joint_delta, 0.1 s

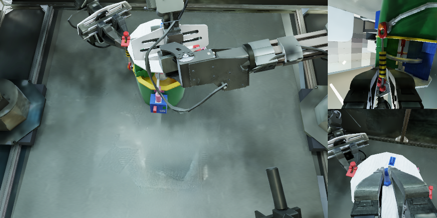R joints 12 19 -15 -61 85 92, 90 27 294, 84 23 -49, 26 -96 0, 5. L joints 53 16 28 105 -93 129, 114 115 202, -75 -65 -16, 66 -74 -10, 11. Camera -374 3 836, 44 2 -90, 3 -100 -1

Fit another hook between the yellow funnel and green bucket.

R499504497505503497499 L490478510509525509489
